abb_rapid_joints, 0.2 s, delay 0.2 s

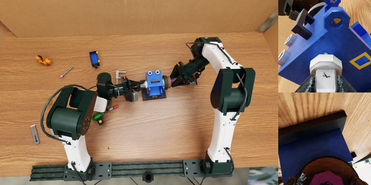R joints 1 139 112 -86 -44 84, 389 -136 86, -27 68 -68, -95 -7 31, 40. L joints -13 121 43 59 60 63, 371 18 90, 26 -95 -17, -69 -7 -72, 18. Camera 62 39 785, 37 -2 -93, -3 -100 1
T_ROB_R: MoveAbsJ [0.7,138.6,112.3,-85.9,-43.8,84.1], vmax, fine, tool0;
T_ROB_R: g_MoveTo 40.2;
T_ROB_L: MoveAbsJ [-13.4,121.3,43.2,58.6,60.2,63.2], vmax, fine, tool0;
T_ROB_L: g_MoveTo 18.0;

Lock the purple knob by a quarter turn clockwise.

T_ROB_R: MoveAbsJ [-2.1,138.9,113.7,-88.2,-42.5,78.9], vmax, fine, tool0;
T_ROB_R: g_MoveTo 40.7;
T_ROB_L: MoveAbsJ [-13.5,121.2,43.1,58.7,59.8,61.5], vmax, fine, tool0;
T_ROB_L: g_MoveTo 0.0;
